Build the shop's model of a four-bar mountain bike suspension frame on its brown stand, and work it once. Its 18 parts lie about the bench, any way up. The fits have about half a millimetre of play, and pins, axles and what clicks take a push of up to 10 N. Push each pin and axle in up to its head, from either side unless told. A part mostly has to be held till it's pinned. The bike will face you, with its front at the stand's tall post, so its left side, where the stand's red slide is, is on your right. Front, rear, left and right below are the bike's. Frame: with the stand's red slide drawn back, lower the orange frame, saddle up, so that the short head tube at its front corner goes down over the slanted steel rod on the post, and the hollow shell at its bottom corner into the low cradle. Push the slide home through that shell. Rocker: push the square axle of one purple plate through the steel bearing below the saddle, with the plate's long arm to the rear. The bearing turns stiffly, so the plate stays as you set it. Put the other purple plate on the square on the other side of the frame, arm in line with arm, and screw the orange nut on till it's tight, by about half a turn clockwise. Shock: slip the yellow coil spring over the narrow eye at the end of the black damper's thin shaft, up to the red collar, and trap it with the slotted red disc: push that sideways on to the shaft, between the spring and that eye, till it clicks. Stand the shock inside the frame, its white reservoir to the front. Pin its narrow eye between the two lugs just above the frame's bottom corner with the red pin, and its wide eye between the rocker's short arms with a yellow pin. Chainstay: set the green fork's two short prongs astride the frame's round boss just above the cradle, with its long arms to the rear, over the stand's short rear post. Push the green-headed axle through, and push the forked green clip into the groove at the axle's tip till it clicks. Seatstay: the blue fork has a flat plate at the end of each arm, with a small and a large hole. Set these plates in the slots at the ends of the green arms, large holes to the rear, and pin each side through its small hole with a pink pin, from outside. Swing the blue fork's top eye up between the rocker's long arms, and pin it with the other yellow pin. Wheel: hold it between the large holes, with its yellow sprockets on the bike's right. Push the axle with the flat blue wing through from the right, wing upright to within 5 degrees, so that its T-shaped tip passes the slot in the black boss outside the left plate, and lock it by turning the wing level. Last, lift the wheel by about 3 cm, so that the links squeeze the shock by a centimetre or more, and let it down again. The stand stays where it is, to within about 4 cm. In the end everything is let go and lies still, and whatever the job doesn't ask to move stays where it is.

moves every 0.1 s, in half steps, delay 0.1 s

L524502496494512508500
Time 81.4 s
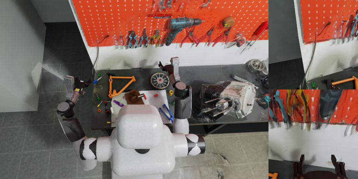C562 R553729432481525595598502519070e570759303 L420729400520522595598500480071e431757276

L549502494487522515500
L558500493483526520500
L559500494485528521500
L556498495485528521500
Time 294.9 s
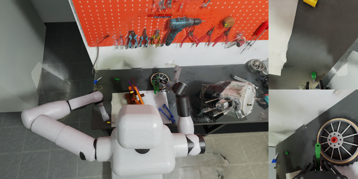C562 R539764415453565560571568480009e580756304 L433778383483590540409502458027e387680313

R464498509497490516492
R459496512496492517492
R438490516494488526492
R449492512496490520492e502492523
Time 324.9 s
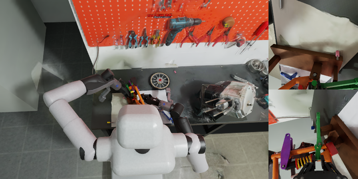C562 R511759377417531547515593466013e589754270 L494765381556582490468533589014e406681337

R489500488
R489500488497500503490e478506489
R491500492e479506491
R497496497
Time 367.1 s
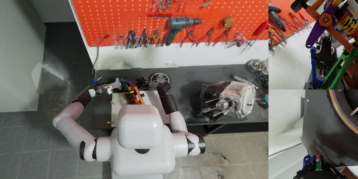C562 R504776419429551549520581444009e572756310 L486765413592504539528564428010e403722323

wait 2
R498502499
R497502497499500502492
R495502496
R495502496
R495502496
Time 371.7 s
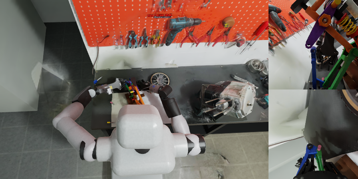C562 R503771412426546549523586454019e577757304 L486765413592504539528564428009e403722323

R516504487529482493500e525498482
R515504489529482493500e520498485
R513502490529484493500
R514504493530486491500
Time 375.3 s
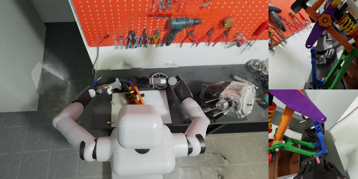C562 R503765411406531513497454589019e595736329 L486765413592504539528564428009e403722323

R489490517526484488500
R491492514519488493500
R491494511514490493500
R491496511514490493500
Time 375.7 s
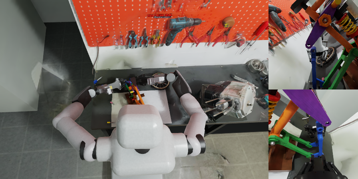C562 R501764413407536509486443581019e592733334 L486765413592504539528564428009e403722323

R491494514514490493500
R493496512514492493500
R495496509509494495500
R497496503
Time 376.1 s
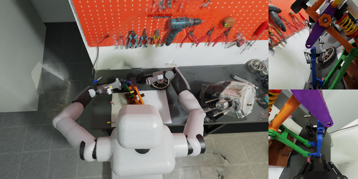C562 R499763415408540507478437574019e590731338 L486765413592504539528564428009e403722323

hold
hold
hold
R489508501
R480512502
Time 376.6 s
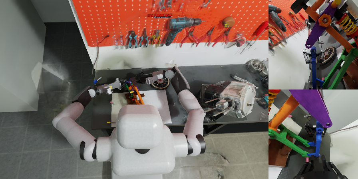C562 R499764415409540507477436574019e588731338 L486765413592504539528564428009e403722323

R476510501
R482506503
R490502502
R490502502
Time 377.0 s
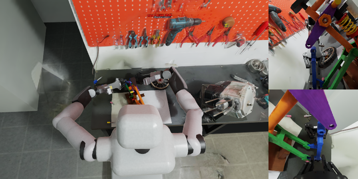C562 R495765415409540506477436574019e586731339 L486765413592504539528564428009e403722323

R489504501
R484506500
R489506501
R493504502499502502491
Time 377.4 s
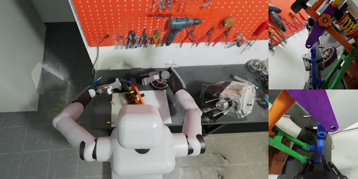C562 R493766415409540506477436574019e585732340 L486765413592504539528564428009e403722323

R496500502499502502491
R497500500500500500485
R497502500500500500489
R497502500500500500491
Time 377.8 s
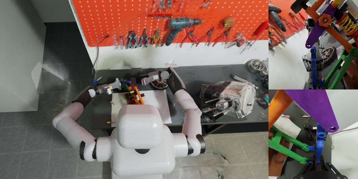C562 R492766416409540507478436574010e584732340 L486765413592504539528564428009e403722323

R498502499500500500491
R500500500500500500491
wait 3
L502500501500500500514
L502500501500500500511
L473498488499502502508
L445494475
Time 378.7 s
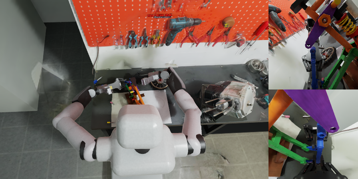C562 R492766416409540507478436574010e584732340 L486765412592505538527564428018e403721323

L437494482500500503500
L454494483494508516500
L463492482488516527500e473466488
L465482489490516528500e479466493
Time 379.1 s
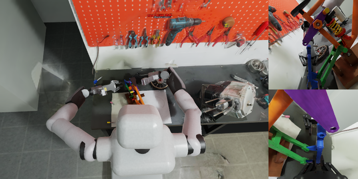C562 R492766416409540507478436574010e584732340 L476765407594515532516562424019e398717320

L471484494493516528500
L477488494491518529500
L478492495491516529500
L481494492493516530505
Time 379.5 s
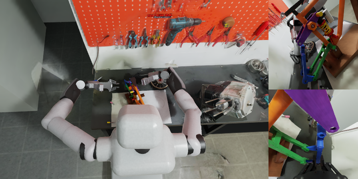C562 R492766416409540507478436574010e584732340 L470764403590540515489556418019e395709321

L482496490492516532505
L483498489492514532500
L486500486493514530500
L485502480493514533500
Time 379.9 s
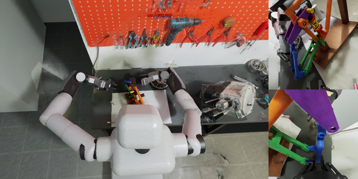C562 R492766416409540507478436574010e584732340 L466765400581559504470546416023e395703323

L482504478495514535500
L482504475496512533500
L480508471495510535500
L477512465495508535500
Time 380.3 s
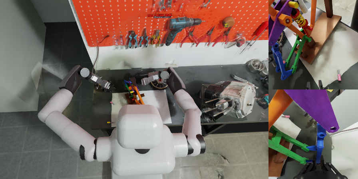C562 R492766416409540507478436574010e584732340 L461768394559580492450529418023e395697325

L477514465495506535500
L480518465496504533500e499462502
L486516470498502527500e499462504
L485514474498502524500
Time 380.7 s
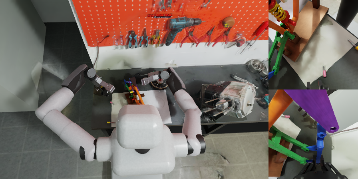C562 R492766416409540507478436574010e584732340 L457772387541590488443515419023e395693325

L491512482499500517500
L496512486500498513500
L499510489500498510500e506474508
L500508490500500510500e508470512
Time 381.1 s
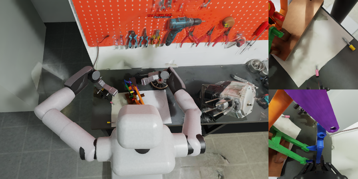C562 R492766416409540507478436574010e584732340 L455775383529595487442506418023e395689326

L496508492501500511500
L499508494500500510500
L499508492498498509500
L501504496e508476509
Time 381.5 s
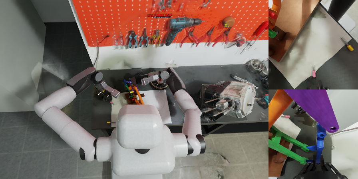C562 R492766416409540507478436574010e584732340 L454777381521597486443501418023e396686327

Le506478505
L497498503
hold
hold
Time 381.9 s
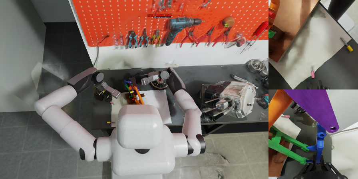C562 R492766416409540507478436574010e584732340 L454777381521597486443500418023e397684328

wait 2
L506518499
L507532498502498501500
L505536494500496500500
L505528494
L504518495e506492508
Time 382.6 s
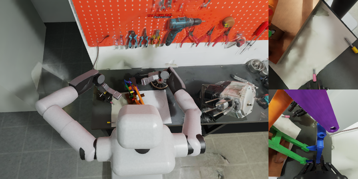C562 R492766416409540507478436574010e584732340 L456783380521597487444501417023e398685329

L501516498499498502500e508488509
L499514502
L500514500
L501514498
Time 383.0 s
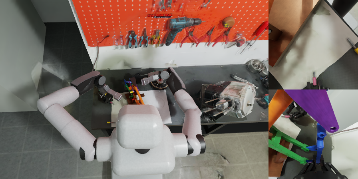C562 R492766416409540507478436574010e584732340 L456785380521597487444501417023e399685331

L500514497
L501512498500498500487
L500510500500498500487
L498506499500500500481e505490504
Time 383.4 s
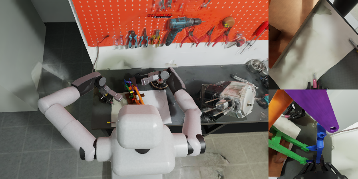C562 R492766416409540507478436574010e584732340 L457788380521597487445501417013e399685331

L498502499502500501488e506486505
L497500500500500503491
L498500499500500500491
L500502500500500500491
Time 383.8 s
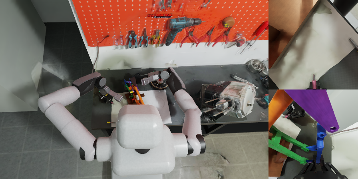C562 R492766416409540507478436574010e584732340 L457788380521597488445501417009e400683331

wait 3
L499472502
L499442502
L505446525503482497492
L510466545504466495492
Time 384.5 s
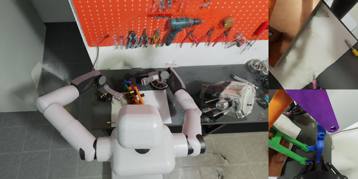C562 R492766416409540507478436574010e584732340 L457782380521597488447501415009e399681331

L506484546501464496492
L506490544500464497492
L505498538498462499492
L506500534498464499492
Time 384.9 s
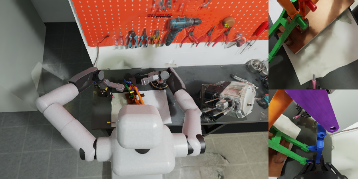C562 R492766416409540507478436574010e584732340 L458778390526596495475502403009e400681331

L509502530497464500492
L513502529494464501492
L520500529494464501492
L526500532494464501492
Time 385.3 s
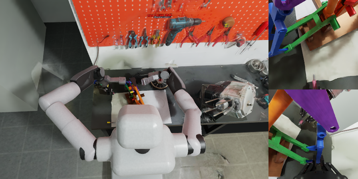C562 R492766416409540507478436574010e584732340 L460779395526596499499499400009e402683334

L537496533493466502492
L540496533493468502492
L531496523496482499492
L524496518496488499492
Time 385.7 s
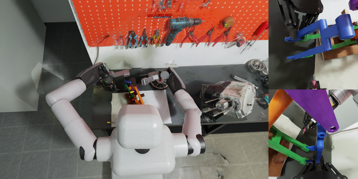C562 R492766416409540507478436574010e584732340 L467778402525597500523494403009e408685339

L523494516496488499491
L526494516497490500491
L518496515497490500491
L517496511498494499491e512514507
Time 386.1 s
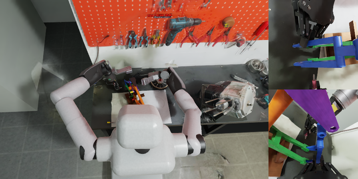C562 R492766416409540507478436574010e584732340 L471777405525597499531491405009e412686342

L512498510498494499491e511514506
L515498507497494500491
L515498507497494500491
L516496508498494499491
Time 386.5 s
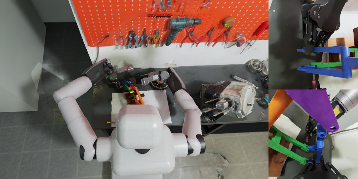C562 R492766416409540507478436574010e584732340 L473777407525597499535491407009e414687343

L508498506
L503498503
hold
hold
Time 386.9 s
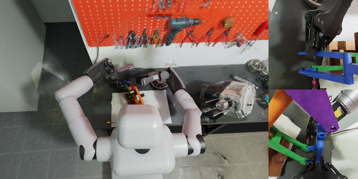C562 R492766416409540507478436574010e584731340 L475776408525597500536490407010e416688344

hold
R498500499501496496491
R496500499504492493491
R496498499502494494491
R497496500
hold
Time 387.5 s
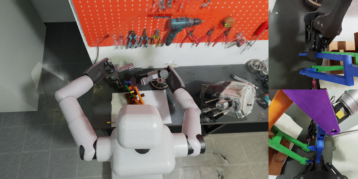C562 R492767416410543504473436572010e583730341 L475776408525597500537490407010e416688344

hold
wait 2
L503504500500500497491
L504506501
L503504503
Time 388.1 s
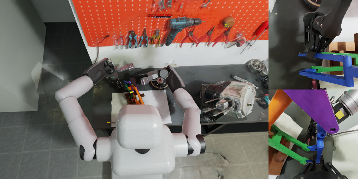C562 R492766416410543504473437572010e583730341 L475777408526597499537489408010e416688344

L505502504
L507500504
L509500502
L506500502
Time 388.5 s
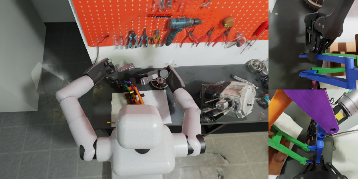C562 R492766416410543504473437572010e583730341 L476777408526596499537489408010e416688345

L506500502
L506500502
L507500504
L507500504
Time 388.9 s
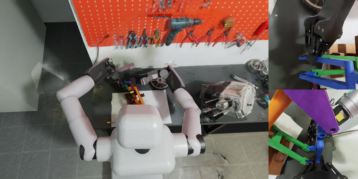C562 R492766416410543504473437572010e583730341 L477777409526596499537489408010e417689345

L507500504
L507500504
L507500504
L507500504
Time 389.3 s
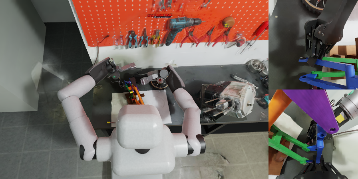C562 R492766416410543504473437572010e583730342 L478777409526596499537489408010e418689346

L507500504
L507498504
L509498502
L510498503
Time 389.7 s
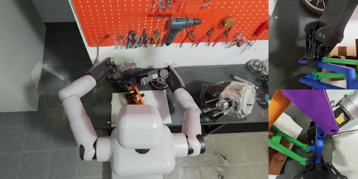C562 R492766416410543504473437572009e583730342 L479777409526597499537489408010e419689346

L512498505
L510498503
L507498504
L507498504
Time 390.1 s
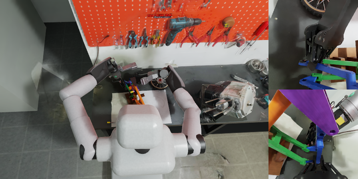C562 R492766416410543504473437572009e583730342 L480777410526597499537489408010e420689347

L507498504
L506498502
L506498502
L506498502
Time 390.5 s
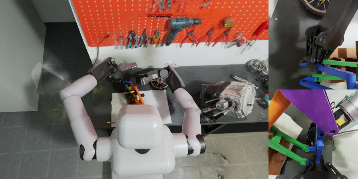C562 R492766416410543504473437572009e583730342 L480777410526597499537489408009e420689347

L506498502
L506498502
L506498502
L506498502
L506498502
L507498504
L507498504
L506498502
L506498502
L506498502
L506498502
L506498502
L506498502
L506498502
L506498502
L506498502503502497514
L506498502503502497511
L504498501501500498508
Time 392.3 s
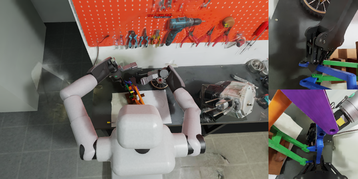C562 R492766416410543504473436572009e583730342 L481777411527596500537490408018e420689347

L504498498
L505498497
L504498498
L492466494
